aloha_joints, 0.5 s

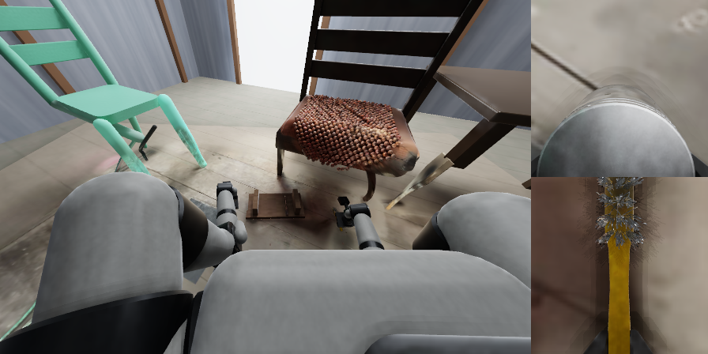R joints 8 9 14 -86 -19 53 -28, 467 -328 -67, 35 1 -94, 3 -100 0, 9. L joints -6 -11 21 -68 -23 53 -12, 545 250 -41, 34 5 -94, 14 -99 0, 53. Torso joints 46. Base. Camera 61 60 683, 70 0 -72, 0 -100 0
[-0.112, -0.188, 0.364, -1.182, -0.405, 0.923, -0.205, 0.59, 0.148, 0.150, 0.237, -1.504, -0.331, 0.927, -0.493, 0.10, 0.046, 0.000, 0.000, 0.000]

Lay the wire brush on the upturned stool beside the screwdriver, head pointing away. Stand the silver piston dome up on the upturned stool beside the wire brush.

[-0.112, -0.188, 0.364, -1.182, -0.405, 0.923, -0.205, 0.13, 0.184, 0.160, 0.164, -1.801, -0.340, 1.194, -0.508, 0.00, 0.046, 0.000, 0.000, 0.000]
